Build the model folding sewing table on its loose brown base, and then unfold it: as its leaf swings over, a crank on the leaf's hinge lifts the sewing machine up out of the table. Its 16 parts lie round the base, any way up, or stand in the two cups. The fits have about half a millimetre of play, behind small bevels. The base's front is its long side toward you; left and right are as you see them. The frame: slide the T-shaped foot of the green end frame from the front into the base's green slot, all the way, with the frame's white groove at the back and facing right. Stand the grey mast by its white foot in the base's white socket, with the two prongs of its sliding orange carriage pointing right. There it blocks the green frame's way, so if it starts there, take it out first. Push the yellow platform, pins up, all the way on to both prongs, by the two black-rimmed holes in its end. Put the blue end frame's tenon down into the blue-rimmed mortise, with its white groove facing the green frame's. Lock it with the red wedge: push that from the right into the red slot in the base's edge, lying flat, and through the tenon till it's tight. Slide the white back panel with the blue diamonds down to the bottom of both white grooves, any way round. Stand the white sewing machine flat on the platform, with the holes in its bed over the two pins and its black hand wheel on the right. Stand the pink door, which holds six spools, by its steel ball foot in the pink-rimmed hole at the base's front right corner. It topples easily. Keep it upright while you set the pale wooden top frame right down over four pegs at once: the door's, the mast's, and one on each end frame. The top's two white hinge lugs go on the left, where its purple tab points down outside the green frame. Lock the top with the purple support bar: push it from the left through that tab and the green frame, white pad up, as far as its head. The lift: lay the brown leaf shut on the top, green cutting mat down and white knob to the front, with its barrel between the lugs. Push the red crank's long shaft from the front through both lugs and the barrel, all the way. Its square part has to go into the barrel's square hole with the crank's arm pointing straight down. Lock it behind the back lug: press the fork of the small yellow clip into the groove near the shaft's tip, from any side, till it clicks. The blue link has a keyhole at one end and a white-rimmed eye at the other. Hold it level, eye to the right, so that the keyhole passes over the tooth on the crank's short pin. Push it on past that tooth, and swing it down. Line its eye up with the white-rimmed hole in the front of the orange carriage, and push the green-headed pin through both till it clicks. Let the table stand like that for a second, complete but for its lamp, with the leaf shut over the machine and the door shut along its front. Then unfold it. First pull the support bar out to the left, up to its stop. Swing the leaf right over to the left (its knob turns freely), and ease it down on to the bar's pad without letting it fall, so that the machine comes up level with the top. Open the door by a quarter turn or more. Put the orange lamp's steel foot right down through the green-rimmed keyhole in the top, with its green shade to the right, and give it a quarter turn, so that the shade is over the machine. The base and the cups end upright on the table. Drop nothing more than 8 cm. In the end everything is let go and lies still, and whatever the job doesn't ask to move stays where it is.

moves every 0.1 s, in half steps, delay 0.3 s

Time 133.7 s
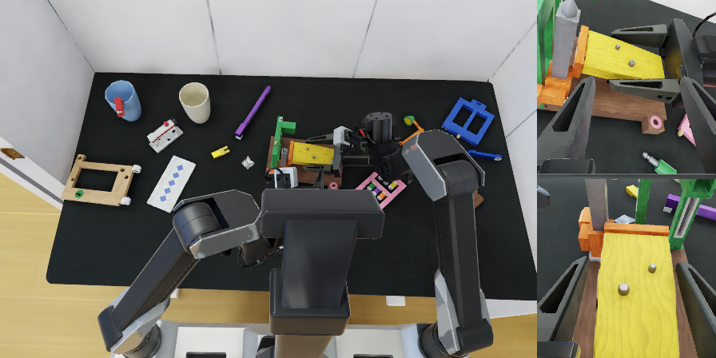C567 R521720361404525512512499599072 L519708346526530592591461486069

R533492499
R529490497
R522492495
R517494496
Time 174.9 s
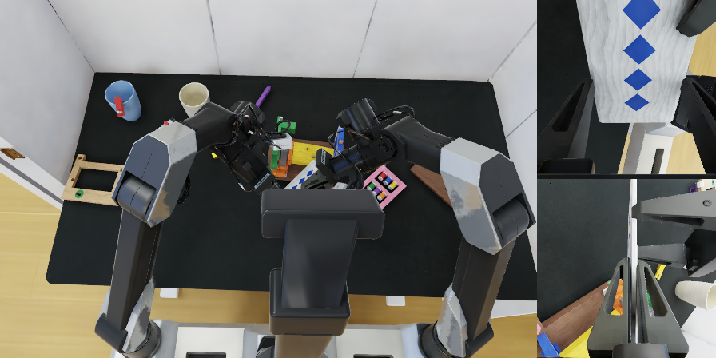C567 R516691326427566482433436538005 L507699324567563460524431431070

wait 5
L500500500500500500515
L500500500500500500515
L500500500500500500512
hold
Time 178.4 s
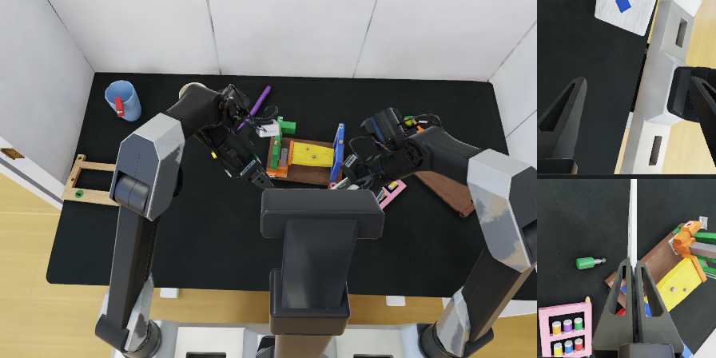C567 R536693328441581499444460573005 L500693328567563460524432431083

R485436625473534540496
R485450628465534539496
R483492616459534528496
R482524599457530517496
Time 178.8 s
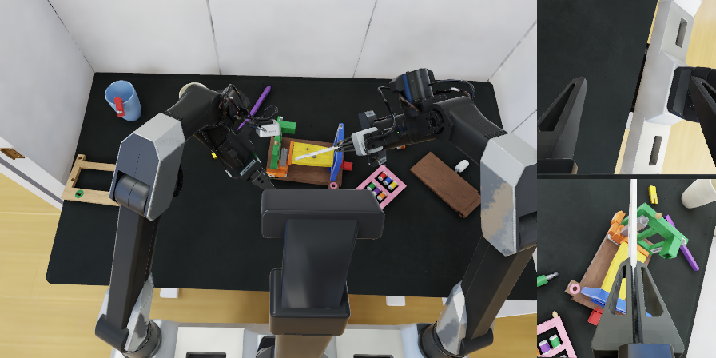C567 R531675354417555508485463592005 L500693328567563460524432431083

R478550569459524507496
R478562549467518501496
R486556527480510498496
R491544515490506498496
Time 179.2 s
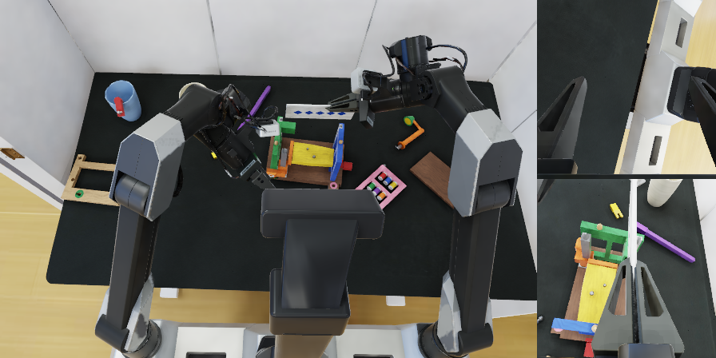C567 R528678370413548511506489599005 L500693328567563460524432431083

R494520505
R496504501
hold
hold
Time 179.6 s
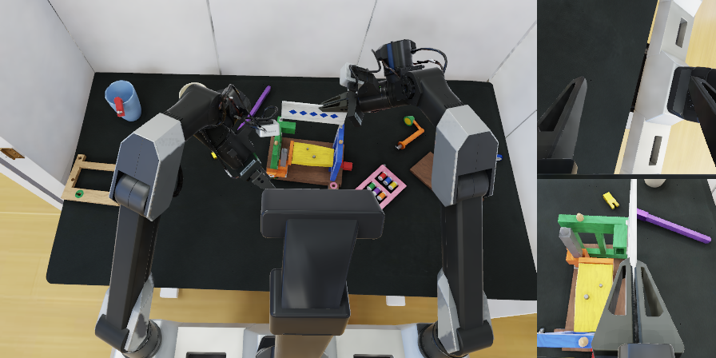C567 R527687374414551511512499599005 L500693328567563460524432431083

hold
hold
L501500520506494495500
L503498542511490488500
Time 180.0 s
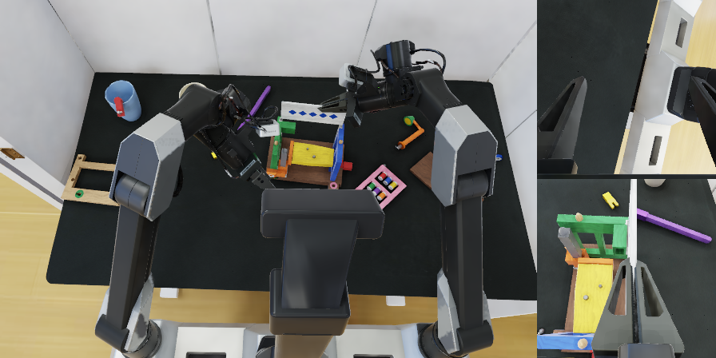C567 R527687375414550511512499599005 L500693329567563461524432431083

L486480563519482485500
L472462574525478483500
L455450590532470482500
L448448601536464484500
L466474594531468485500
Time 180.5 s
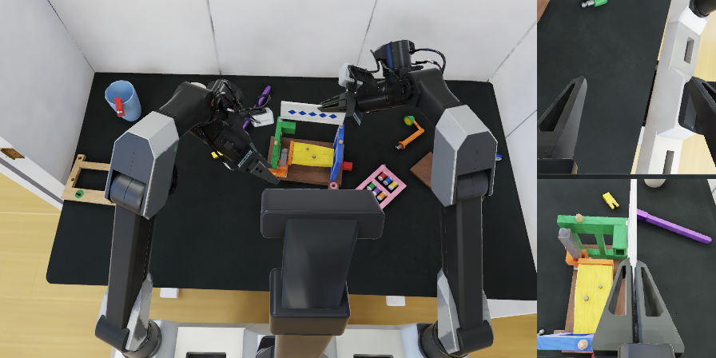C567 R527687375414550511512499599005 L498690339576559475524437426083

L485496584529476485500
L510526564523488484500
L524540552519494482500
L531550539519502479500
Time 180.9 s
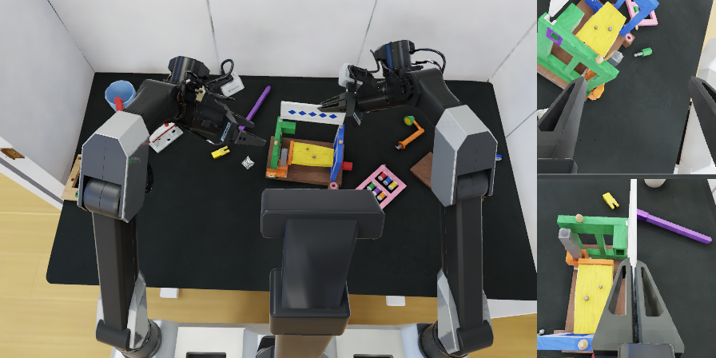C567 R526687375414550511512499599005 L492683359585552506535452420083

L534554529522510477500
L528552519524514478500
L520548512526516479500
L511534507525514480500
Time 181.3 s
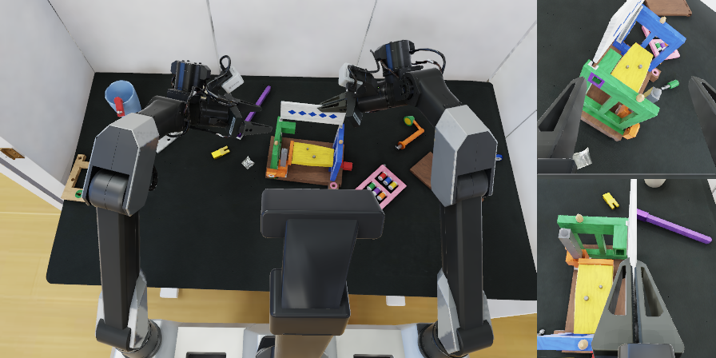C567 R526687375414550511512499599005 L497689369593535513527462411083

L501524504523512484500
L494514505517506489500
L491508505511502494500
L496504501
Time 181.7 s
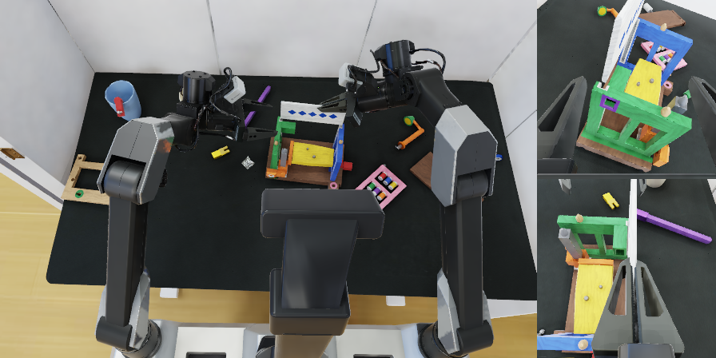C567 R526687375414550511512499599005 L500694371598519508512477403083

hold
hold
hold
R503502500500500503496
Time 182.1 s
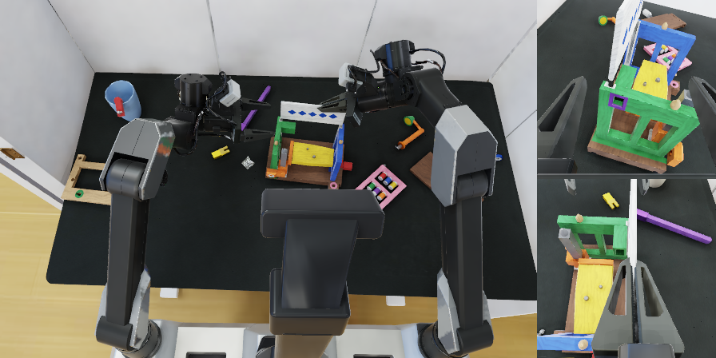C567 R526687375414550511512499599005 L499695371598516508511482402083

hold
R503504500498500504496
R500502500499500506496
hold
hold
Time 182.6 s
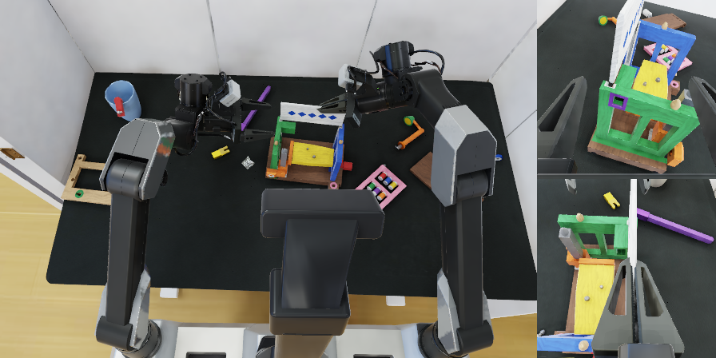C567 R526688374414549510512500599005 L499695371598516508511482402083

R503496503
R503496503
hold
hold
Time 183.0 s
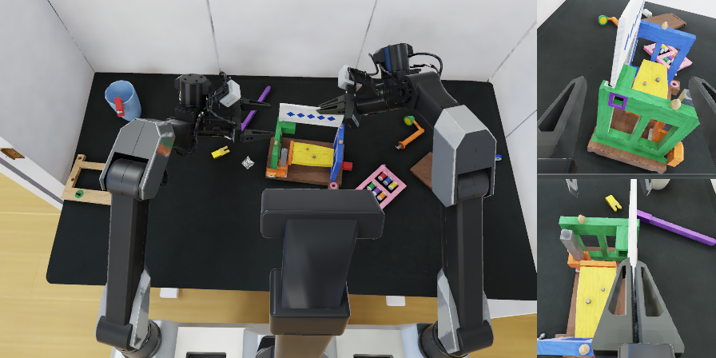C567 R526688374413548510512501599005 L499695371598516508511482402083

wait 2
R500504500
R500508500
R500510500
R500510500
R500512500501500502496
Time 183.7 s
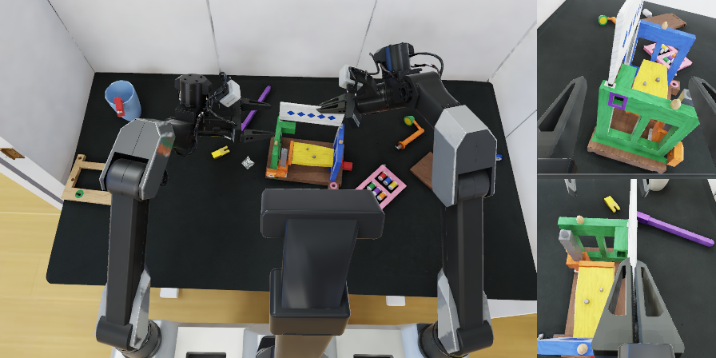C567 R526688374413548510512500599005 L499695371598516508511482402083

R500512500
R502510499
R502508499
R502508499
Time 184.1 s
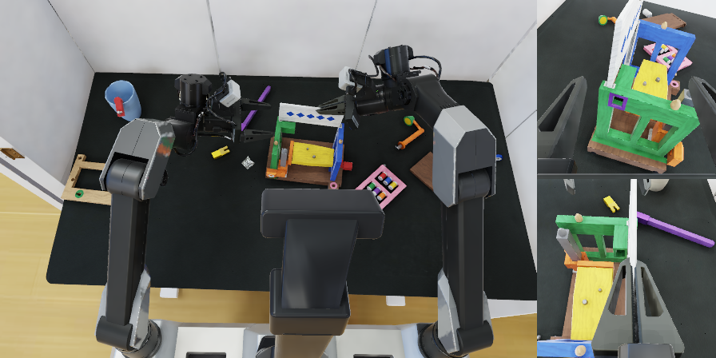C567 R526689375412546511512499599005 L499695371598516508511482402083

R502506499
R502506499
R502506499
R500506500
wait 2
R500498500
R500492500
R502496499
R502498499
R499502498
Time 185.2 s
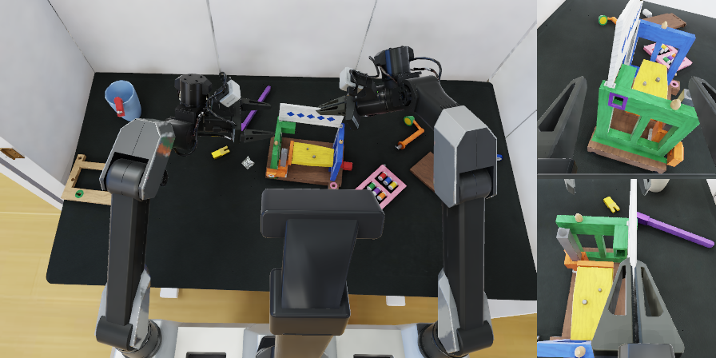C567 R526689374412547511512500599005 L499695371598516508511482402083

R500506500
hold
hold
hold
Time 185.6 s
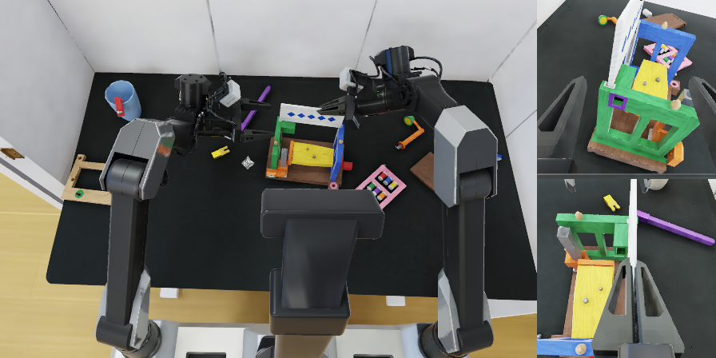C567 R526690374412547511512500599005 L499695371598516508511482402083

hold
R499518498
R499540498
R499550498
R499544498
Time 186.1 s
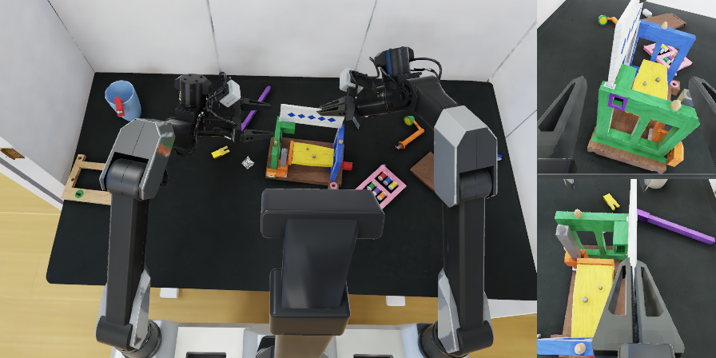C567 R526693374412547511512499599005 L499695371598516508511482402083

R499534498
R499526498
R500522500
R500520500
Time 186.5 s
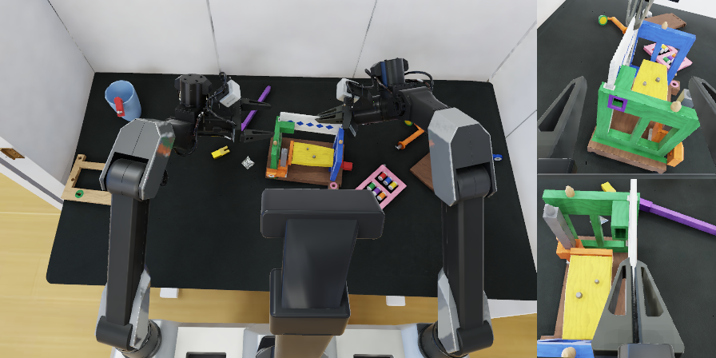C567 R526700374413547511513500599005 L499695371598516508511482402083

R499516498
R499514498
R499508498
R499510498
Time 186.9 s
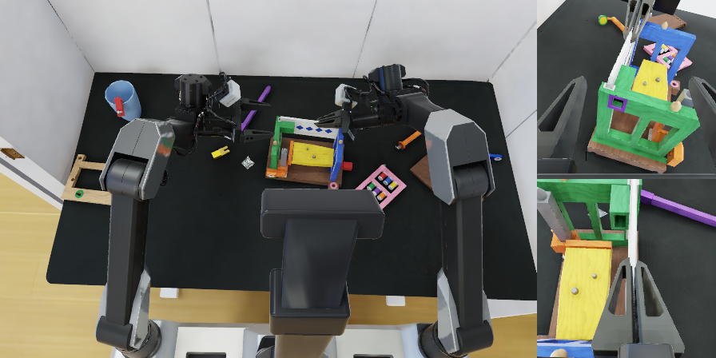C567 R526705374413547511513500599005 L499695371598516508511482402083

R497512500
R497508500
hold
hold
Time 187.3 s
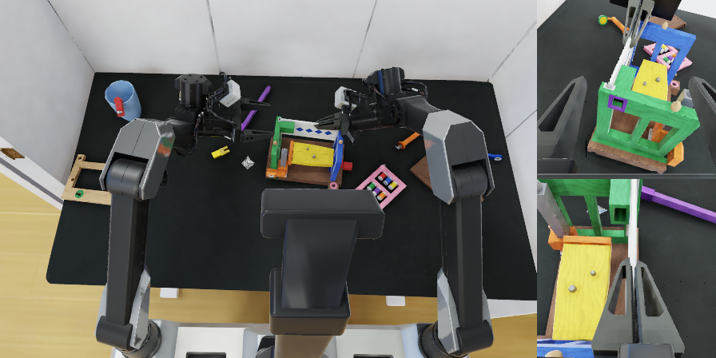C567 R526706374413547511513500599005 L499695371598516508511482402083

hold
hold
R500498500501500502517
R500498500501500502517
R500500500500500500512
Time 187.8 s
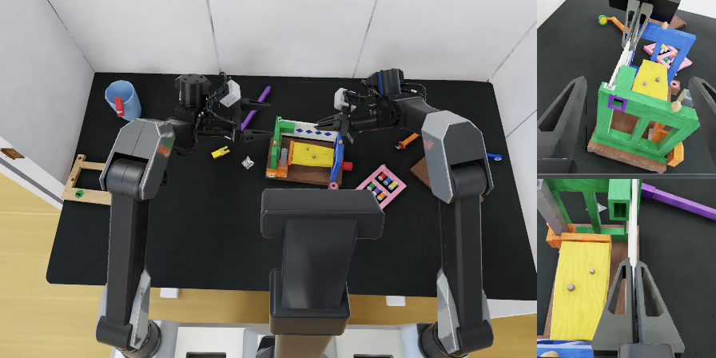C567 R526707374413548511513500599005 L499695371598516508511482402083

hold
hold
hold
hold
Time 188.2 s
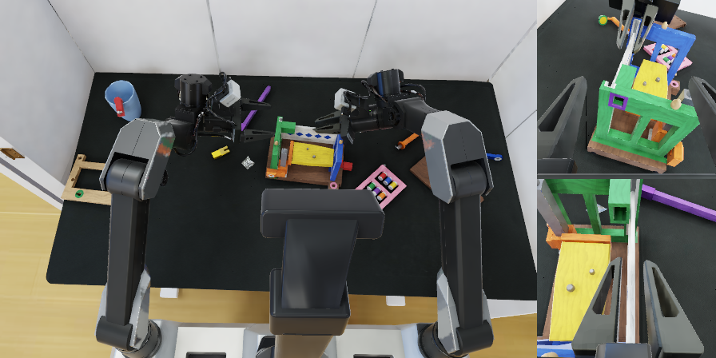C567 R526707374412547511512500599020 L499695371598516508511482402083

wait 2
R512494498
R520488496
R532480498
R538474500
R531480500
R523486502
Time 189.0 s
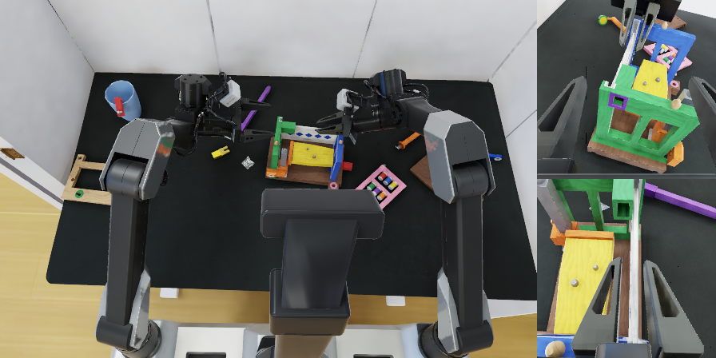C567 R530705373412547510512500599021 L499695371598516508511482402083

R516490500
R513492500
R508492501
R504494502
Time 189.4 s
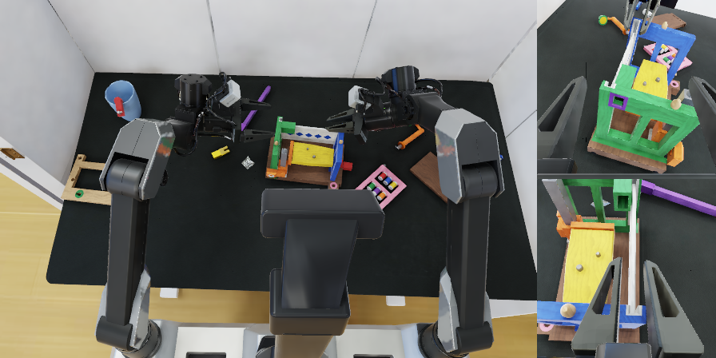C567 R534703373412547510512500599021 L499695371598516508511482402083

R501496502
hold
hold
L479508512501494504460
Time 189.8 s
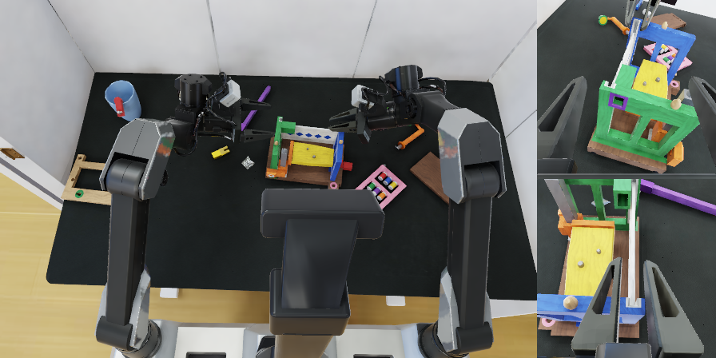C567 R535703373412547511512500599021 L499695371598516508511482402083

L458516521502488509460
L427522533501478514467
L408524539499474518486
L384520537499470521495
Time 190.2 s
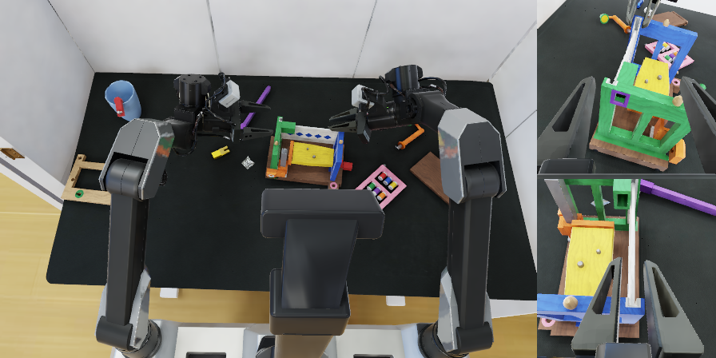C567 R535702373412547511512500599021 L496697373598519511514483402050

L371518535499468524500
L362518524497468525500
L362520514497470525500
L362524501496474527500
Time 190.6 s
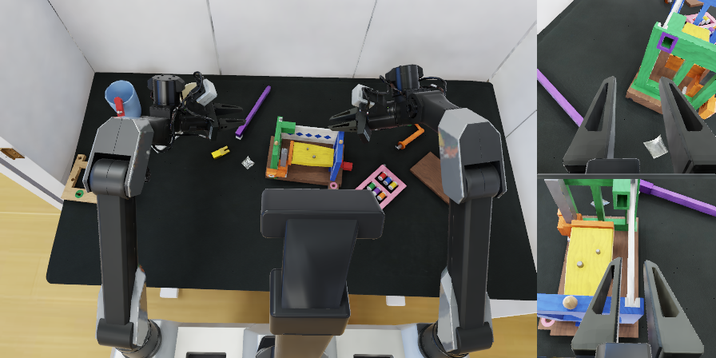C567 R535702373412547511512500599021 L475703380590533530535487407036

L362526491493474526500
L363528480492474525500
L366530472492476525500
L376532464489480522500
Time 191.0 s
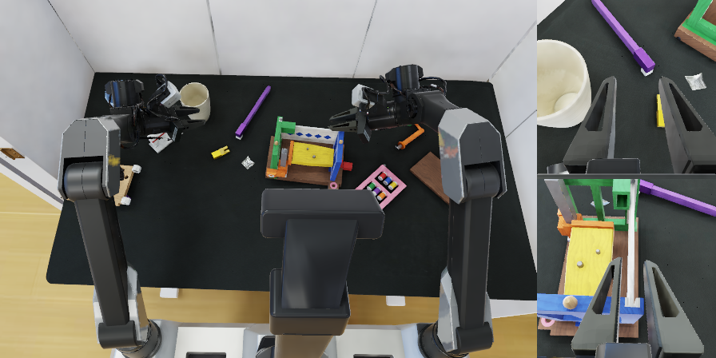C567 R535702373412547511512500599021 L448709382575550544554493416036

L386532461488482520500
L407536465488484517500
L428540468489486514500
L462538485492492509500
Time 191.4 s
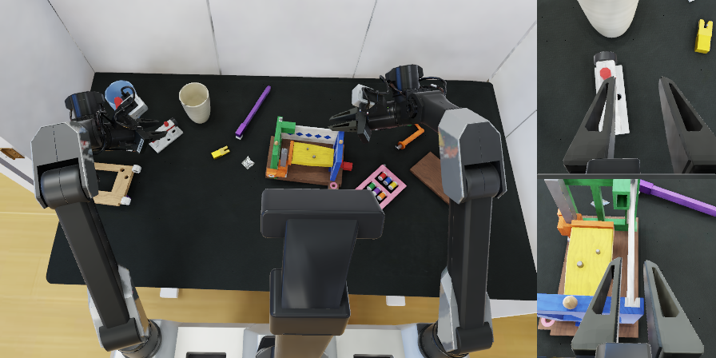C567 R535702373412547511512500599021 L423716375559564550565499424036

L490538500494496505500
L501524504
L506510501
hold
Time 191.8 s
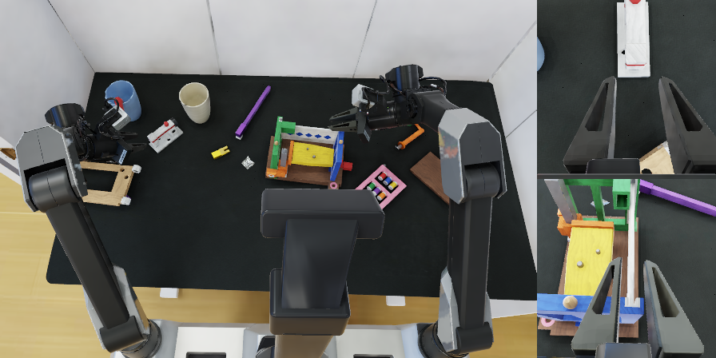C567 R535702373412547511512500599021 L413723372550571550571500429036

hold
hold
L510512510
L518520516
